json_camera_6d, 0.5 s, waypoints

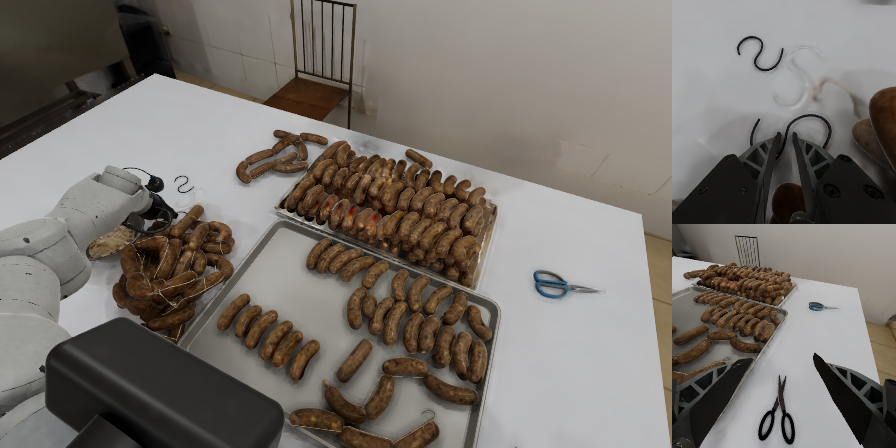R 356 362 483, 7 -27 96, 100 4 -6, 82. L -518 -30 1037, -1 20 98, 94 33 -6, 20. Camera 787, 0 -64 -77
{"right": {"position": [0.356, 0.362, 0.483], "rotation": [0.020, -0.963, -0.270, 0.998, 0.038, -0.058], "gripper": 0.082}, "left": {"position": [-0.518, -0.030, 1.037], "rotation": [0.339, -0.922, 0.189, 0.941, 0.334, -0.059], "gripper": 0.020}}

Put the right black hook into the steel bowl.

{"right": {"position": [0.356, 0.362, 0.483], "rotation": [0.020, -0.963, -0.270, 0.998, 0.038, -0.058], "gripper": 0.082}, "left": {"position": [-0.518, -0.029, 1.042], "rotation": [0.336, -0.923, 0.189, 0.942, 0.331, -0.058], "gripper": 0.011}}
